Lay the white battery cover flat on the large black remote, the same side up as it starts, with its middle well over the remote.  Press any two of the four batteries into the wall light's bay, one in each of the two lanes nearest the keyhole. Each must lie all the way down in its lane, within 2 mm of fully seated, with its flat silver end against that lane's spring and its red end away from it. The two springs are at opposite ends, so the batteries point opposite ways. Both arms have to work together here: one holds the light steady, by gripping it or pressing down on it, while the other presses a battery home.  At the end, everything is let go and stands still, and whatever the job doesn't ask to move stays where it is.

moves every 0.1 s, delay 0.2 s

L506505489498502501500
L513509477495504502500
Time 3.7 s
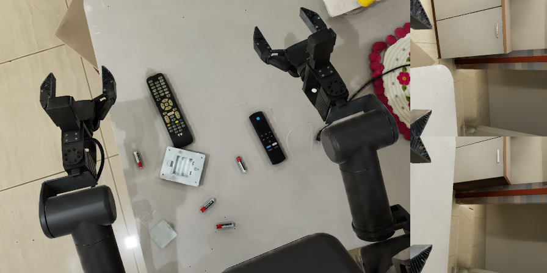C579 R536714369459527587590501543108e589710233 L427715337484527595599501516108e459710195

L522517459490508503500e479493460
L530520448488511504500e473488451
L531522442486513505460
L534521442485514504460
L530518443484513505460
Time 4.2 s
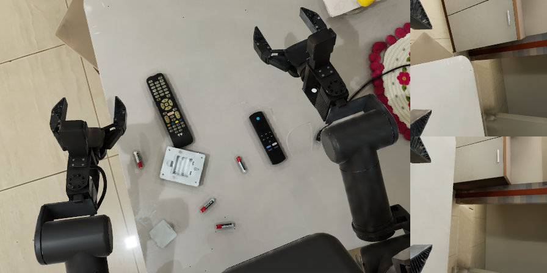C579 R536714369459527587590501543108e589710233 L436722319494540591600507503107e451707180

L531519443484514505473
L531518443484515505490
L531519441483515506500
L531518443483516506500
L533520443482517505500
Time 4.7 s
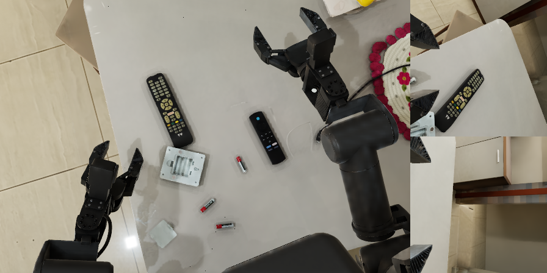C579 R536714369459527587590501543108e589710233 L452732289511565575596513474063e440697164

L532521443481517506500
L533522443481518506500
L532524447480520506500
L530528448478521506500
L519525467485515505500
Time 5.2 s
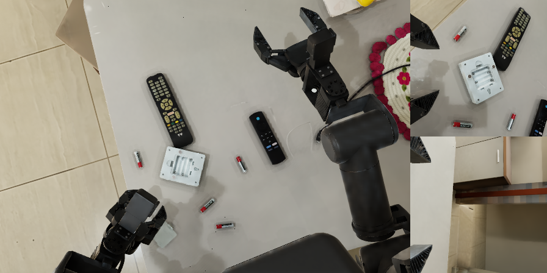C579 R536714369459527587590501543108e589710233 L469745256522590538580507440063e424686167

L503523485490508506500e475487545
L498513496495504504500e487494528
L495503503
hold
hold
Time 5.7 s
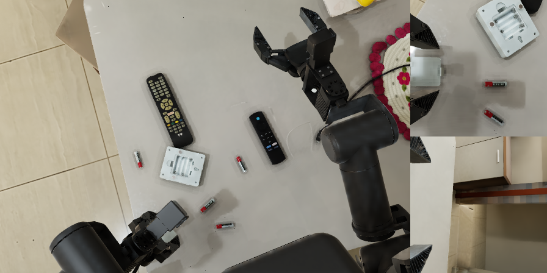C579 R536714369459527587590501543108e589710233 L475753246521596520569500428063e413681182

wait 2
L500509496
L500517494
L499519492
L500516493e492489502
L500511495e492490505
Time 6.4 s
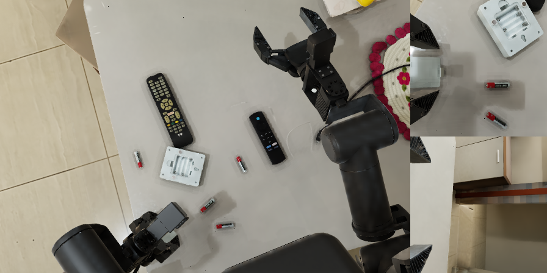C579 R536714369459527587590501543108e589710233 L475758245521595521569500427063e412679181

L497507499
L498505500
L499505501
L499503500500500500495
L500500501500500500495e496495505
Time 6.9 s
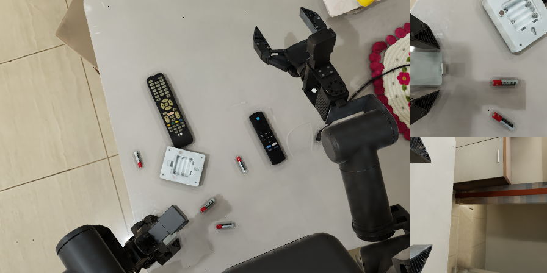C579 R536714369459527587590501543108e589710233 L475762244521596520569500427063e410677182

L499500500500500500491e495494505
L498500501500500501493
L498500500500500501460
L498499500500499500460
L497499501500499501460
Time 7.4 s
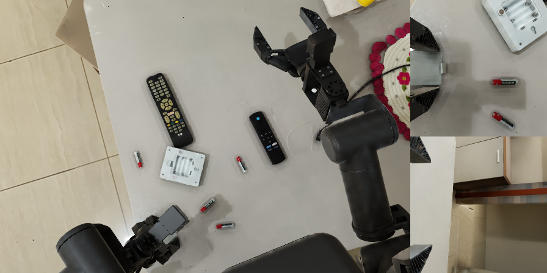C579 R536714369459527587590501543108e589710233 L475762244522596520568500427053e409676184

L497498502501499501460e496494504
L500498502501500500460e496494504
L498500500
hold
hold
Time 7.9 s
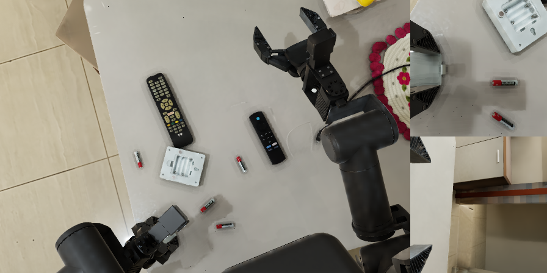C579 R536714369459527587590501543108e589710233 L475761244521596520569500427050e408675184

hold
hold
hold
L500494500
L500488500
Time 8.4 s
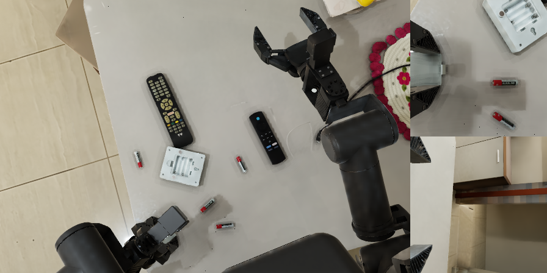C579 R536714369459527587590501543108e589710233 L475761244521596520569500427050e408675185

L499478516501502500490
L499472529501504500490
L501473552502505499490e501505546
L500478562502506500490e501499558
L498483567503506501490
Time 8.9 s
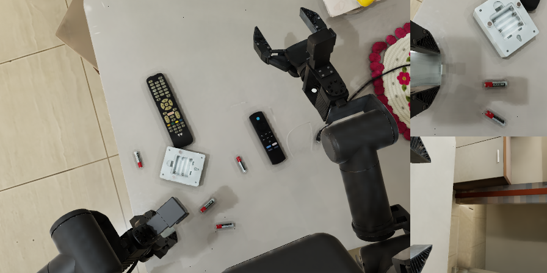C579 R536714369459527587590501543108e589710233 L475752252523596517565498424050e409675195

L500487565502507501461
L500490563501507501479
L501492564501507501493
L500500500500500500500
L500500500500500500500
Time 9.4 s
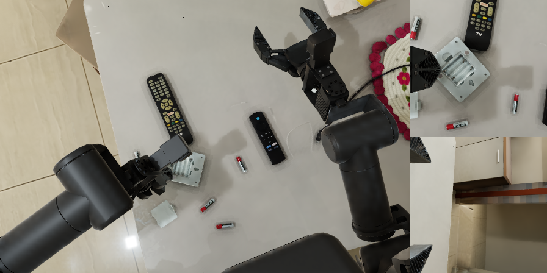C579 R536714369459527587590501543108e589710233 L476746285525596516555499417000e410672218

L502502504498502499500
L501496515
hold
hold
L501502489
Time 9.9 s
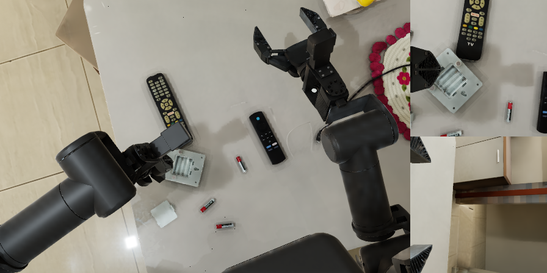C579 R536714369459527587590501543108e589710233 L476746285525595516555500417000e410670220

L501504477
L500502460499499500540
L501500449499498500540
L501506447500498500540e487494463
L501513448500499500537e486487464
L499520465499500501524
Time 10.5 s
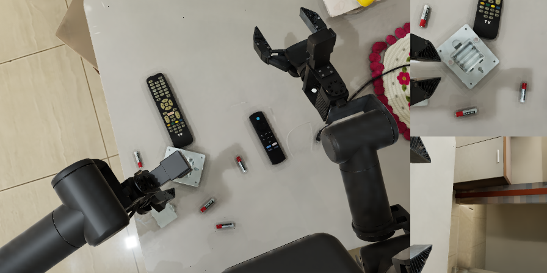C579 R536714369459527587590501543108e589710233 L476747266524595517557500418038e408672210

L502523480499500500514
L502514492499500499505
L500505494
hold
hold
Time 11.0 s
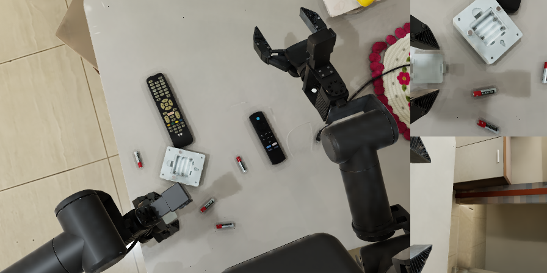C579 R536714369459527587590501543108e589710233 L476755256524596516558499418061e405670201

hold
L499503501
L499506500
L499507499
L499507498
L500508498
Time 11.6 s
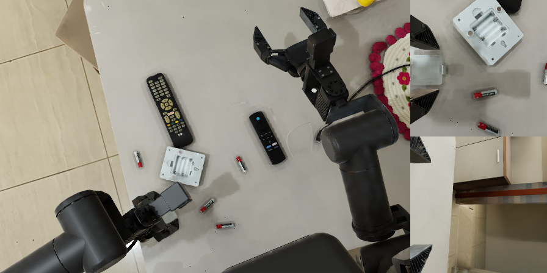C579 R536714369459527587590501543108e589710233 L475756257524596517558500418061e405669201

L500507498
L500506498e499497503
L501507499e499497504
L498505500
L499504500
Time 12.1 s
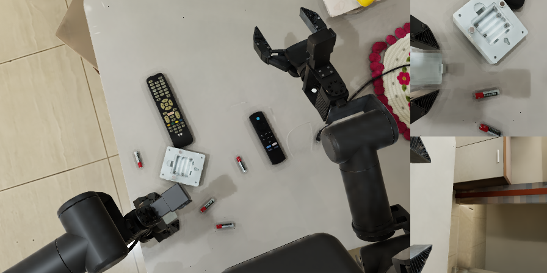C579 R536714369459527587590501543108e589710233 L476759256524596516558499418061e405669201

L500505500
L500505500
L501504499
L502503499
L502503499
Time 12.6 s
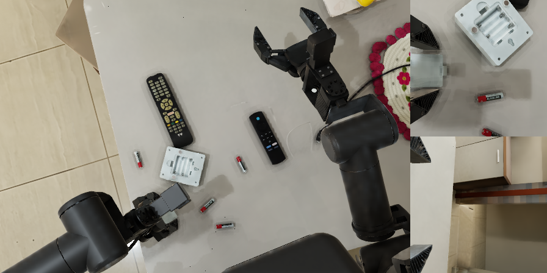C579 R536714369459527587590501543108e589710233 L475761256524596517558500418061e405669202

L502503499
L502503499
L502503499
L500500500
hold
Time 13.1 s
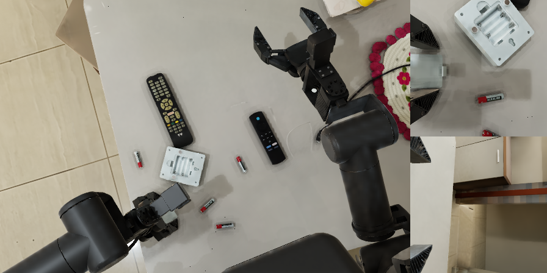C579 R536714369459527587590501543108e589710233 L475762257524596517558500418062e405669201

hold
hold
L500500500500500500495
L500500500500500500495
L500499500500500500491
L500499500500500500493
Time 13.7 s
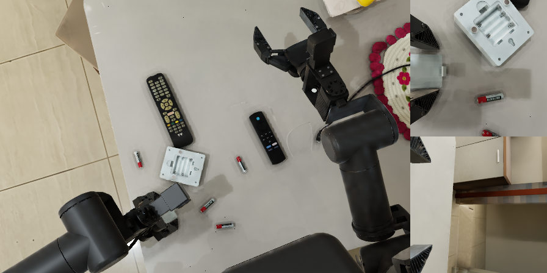C579 R536714369459527587590501543108e589710233 L475762257524596517558500418060e405669202

L500499500500500500460
L499499500500500501460
L499499499500500501460
L500499500501500500460
L500499500501500500460
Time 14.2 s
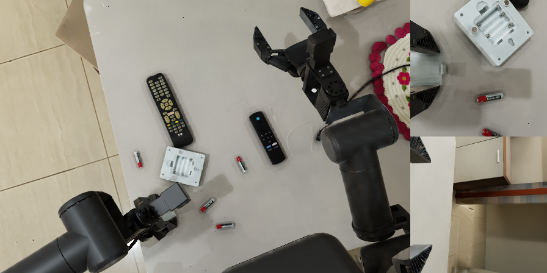C579 R536714369459527587590501543108e589710233 L475761256524596516558500418050e405669202

hold
hold
hold
L501494500
L500488500
L500477516500501500490
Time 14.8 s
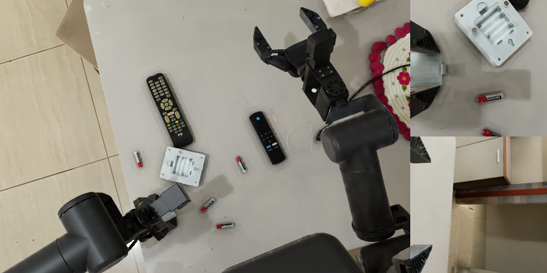C579 R536714369459527587590501543108e589710233 L475761256524596517558500418050e405669203

L500470529501502500490
L501471552503503500490
L500478560501504500490
L501483567502504500490e510487550
L500488565501504501490e511483548
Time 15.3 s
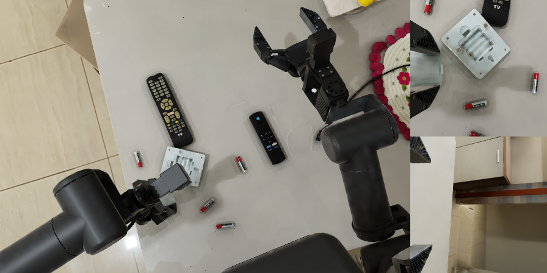C579 R536714369459527587590501543108e589710233 L475750268525596514554499416050e406667212

L499492565501504501490
L500494566501504500490
L499499564501504501490
L499502564501505501490
L500508546500504501490
